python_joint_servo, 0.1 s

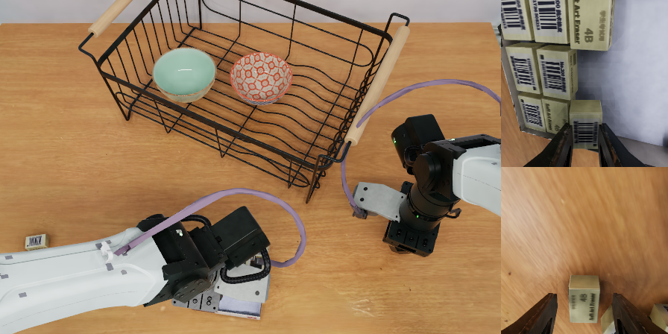R joints 11 95 53 -48 1 -56, 260 -257 23, -1 -1 -100, 92 -39 0, 41. L joints -58 97 54 -36 -13 42, 203 58 29, 29 -3 -96, -95 14 -29, 19. Camera 0 -9 721, 49 0 -87, 0 -100 0
right.servo_j([0.193, 1.656, 0.926, -0.844, 0.011, -0.981])
right.gripper.move(0.041)
left.servo_j([-1.004, 1.690, 0.941, -0.630, -0.236, 0.731])
left.gripper.move(0.019)

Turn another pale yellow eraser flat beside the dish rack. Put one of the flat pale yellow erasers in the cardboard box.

right.servo_j([0.193, 1.656, 0.926, -0.844, 0.010, -0.981])
right.gripper.move(0.038)
left.gripper.move(0.014)
